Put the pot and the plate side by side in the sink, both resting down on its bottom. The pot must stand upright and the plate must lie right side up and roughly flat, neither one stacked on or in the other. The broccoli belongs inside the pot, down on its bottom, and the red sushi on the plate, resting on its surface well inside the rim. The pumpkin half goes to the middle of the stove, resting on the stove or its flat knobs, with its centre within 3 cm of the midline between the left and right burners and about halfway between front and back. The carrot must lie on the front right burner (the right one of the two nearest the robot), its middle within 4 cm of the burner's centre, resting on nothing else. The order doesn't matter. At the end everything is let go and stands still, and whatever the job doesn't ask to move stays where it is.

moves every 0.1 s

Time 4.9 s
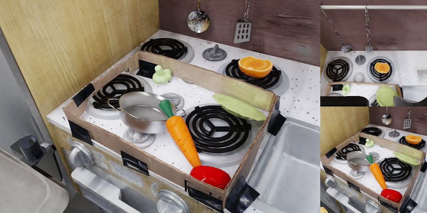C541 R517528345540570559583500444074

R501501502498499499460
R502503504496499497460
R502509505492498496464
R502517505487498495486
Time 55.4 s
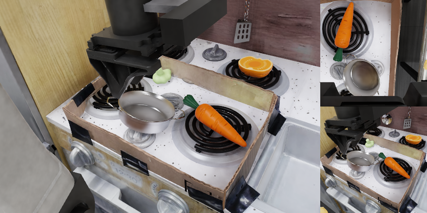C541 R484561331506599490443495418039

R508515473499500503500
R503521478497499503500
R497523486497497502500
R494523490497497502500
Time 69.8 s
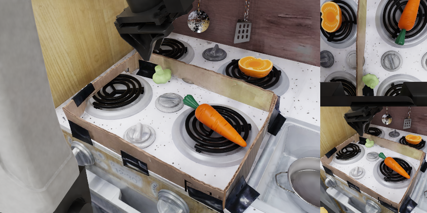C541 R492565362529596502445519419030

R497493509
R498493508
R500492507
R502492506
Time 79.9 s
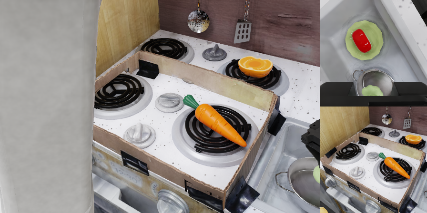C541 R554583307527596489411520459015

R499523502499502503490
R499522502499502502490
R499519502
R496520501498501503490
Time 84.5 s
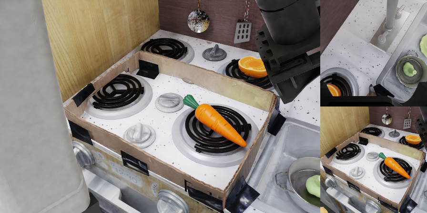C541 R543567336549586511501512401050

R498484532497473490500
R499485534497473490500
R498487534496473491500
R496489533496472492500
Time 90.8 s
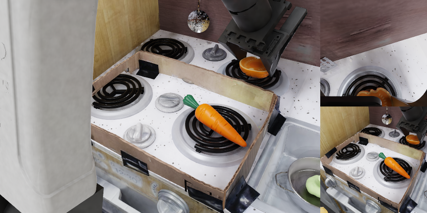C541 R542575363550580533560495420061

R506463508505500496490
R503455505503500498490
R501448502501500499490
R505451507504500496490
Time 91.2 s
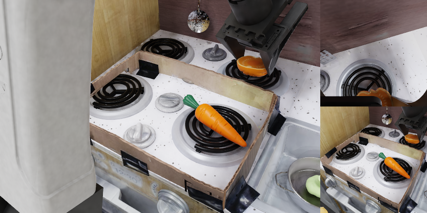C541 R540573360546585527561493421061

R508458513508499494490
R507468512507499495490
R506474510506499496490
R506474510506499496490
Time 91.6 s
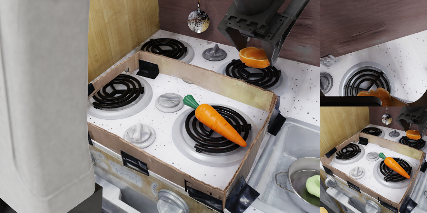C541 R541568361547583528560493421061

R506475510506499496490
R505477509505499496490
R503483506504499497490
R501492503
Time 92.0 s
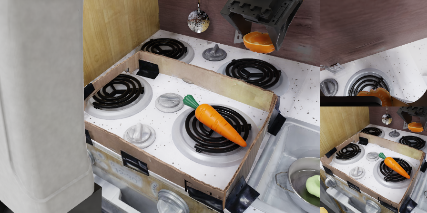C541 R542562363550580533560495420061

hold
R499503500
R499503500
R499503500
R499503500
R499503500
R499503500
R499503500
R499503500
R499503500
R499503500
R499503500
R486501497499500502490
R474500495
R463498491500500503490
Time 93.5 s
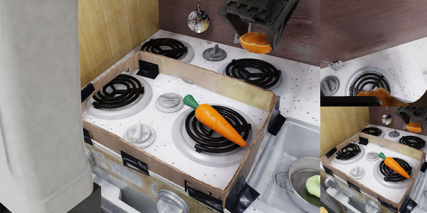C541 R539562362549580533562495421061

R454494490
R462492491501502502490
R464495489501504502490
R463498487501505502490
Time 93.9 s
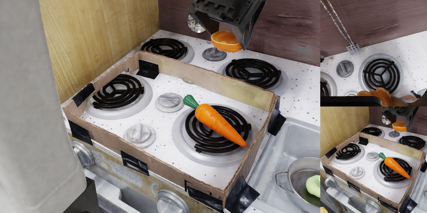C541 R526560361547581536564498423061

R457501484500504502490
R467500488500504501490
R469504488500505501490
R468510487500505502490
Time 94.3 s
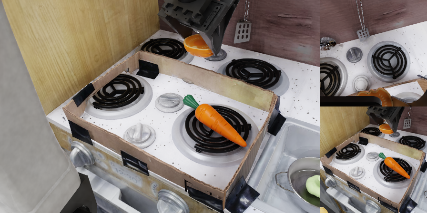C541 R514560358545581537564500423061

R461515485500505502490
R471511488500505502490
R483518492500505501490
R492524494500505501490
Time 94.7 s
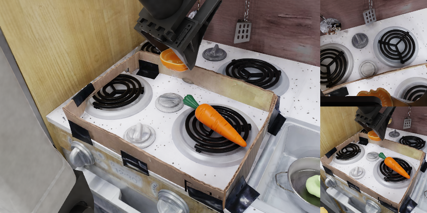C541 R505564356543583537563501423061

R492530492498504501490
R491530492497503501490
R494523494497503501490
R498522495496503501490
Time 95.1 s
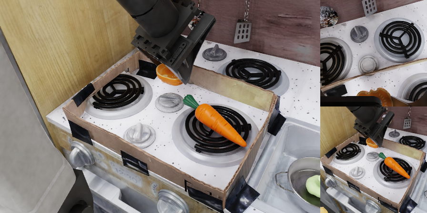C541 R503571355542583537563503422061

R501520498497504500490
R502520499498503500490
R502520496497503500490
R502517495497503500490
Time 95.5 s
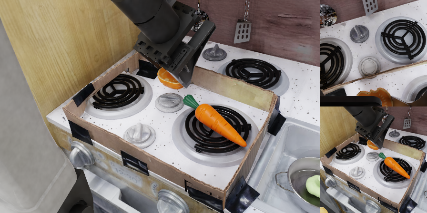C541 R503575357543582538562504422061

R503514497497503500490
R503513499498503500490
R504512501
R504511501499503499490
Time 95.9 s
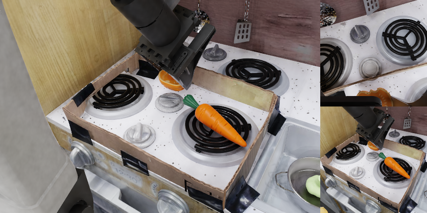C541 R503576358543582538562504422061

R503509500
R502508498
R502508496497502500490
R502508496497502500490
R502508496497502500490
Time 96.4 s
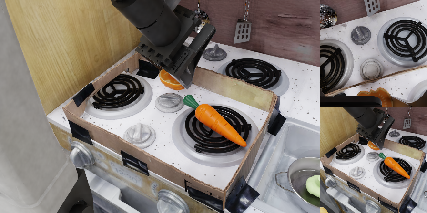C541 R504576359543581539562504422061

R502508496497502500490
R502506497
R501503498
R501501498
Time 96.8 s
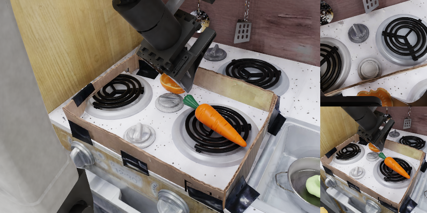C541 R504578358544582537561503421061

hold
hold
hold
R500499500501500500514
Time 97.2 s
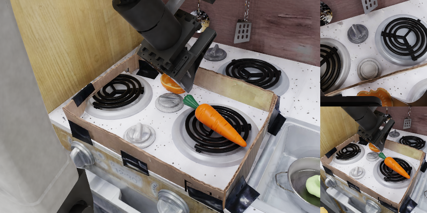C541 R504578358544582537561503421061

R500497502501500500514
R501495502502500500513
R501493503
R502485506503500499500
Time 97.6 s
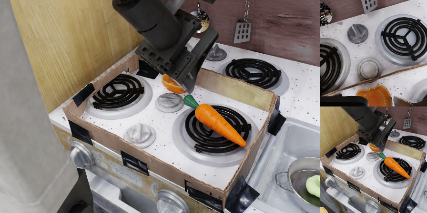C541 R504578358544582536561503421075

R503476509505500499500
R504461513507500498500
R505447517510500497500
R503439510507500498500
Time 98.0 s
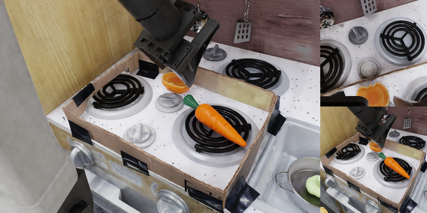C541 R504574358544583535561501421075

R500438501502500500500
R500454501
R502469508506500499500
R502481507506500499500
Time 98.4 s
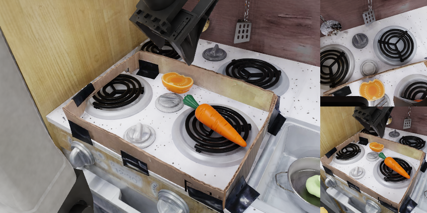C541 R504562357543584533561500420075

R501486505504500499500
R501485505505500499500
R501485505505500499500
R501486505505500499500
R501489505504500499500
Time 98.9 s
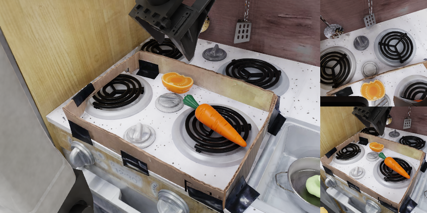C541 R504560357544583535560502420075

R501494503
hold
hold
hold
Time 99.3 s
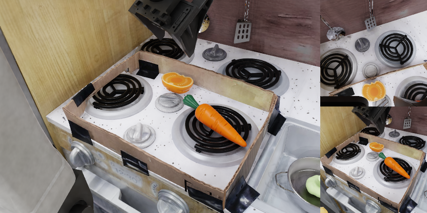C541 R504558358544582536560503420075

hold
hold
hold
hold
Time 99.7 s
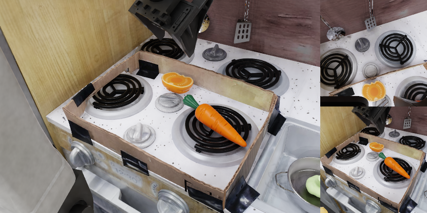C541 R504558358544582536560503420075

hold
hold
hold
hold
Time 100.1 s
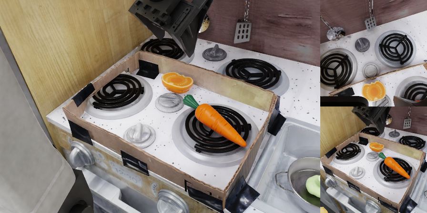C541 R504558358544582536560503420075

hold
hold
hold
hold
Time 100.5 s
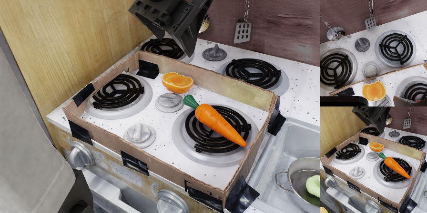C541 R504558358544582536560503420075

done
